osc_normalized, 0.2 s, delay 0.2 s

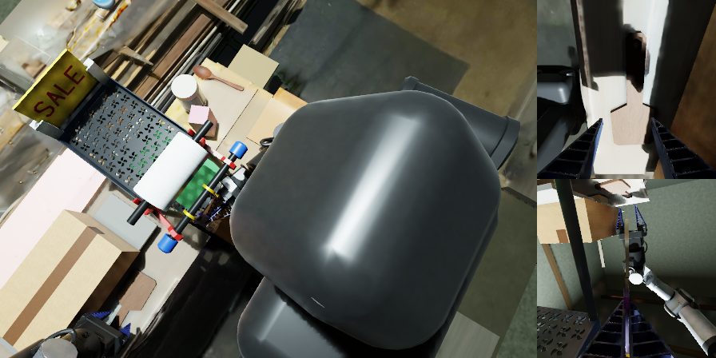R 261 63 180, 30 95 -1, -95 30 9, 6. L 349 422 44, 4 -7 -100, 100 3 4, 61. Camera 113 25 950, 10 -16 -98, -86 -51 0

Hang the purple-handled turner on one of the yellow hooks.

[0.000, 0.002, -0.004, 0.000, 0.000, 0.000, 1.00, 0.000, 0.000, 0.000, 0.000, 0.000, 0.000, -0.19]
